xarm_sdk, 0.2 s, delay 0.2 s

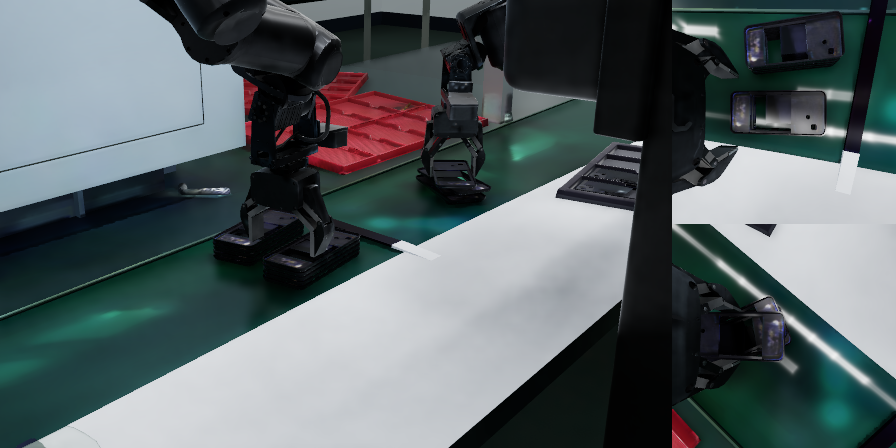R 341 -264 31, 0 0 -100, 75 67 0, 73. L 270 230 42, 0 0 -100, -98 -17 0, 99. Camera -535 991 502, 64 -68 -35, -73 -68 0
right.set_servo_cartesian([340.8, -264.1, 31.0, -179.9, 0.0, 131.7])
right.set_gripper_position(583)
left.set_servo_cartesian([270.1, 230.2, 41.5, -179.8, 0.2, -80.0])
left.set_gripper_position(792)

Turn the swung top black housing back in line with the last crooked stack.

right.set_servo_cartesian([343.0, -268.0, 28.6, -180.0, -0.3, 149.2])
right.set_gripper_position(529)
left.set_servo_cartesian([270.1, 230.3, 41.5, -179.7, 0.2, -80.0])
left.set_gripper_position(799)
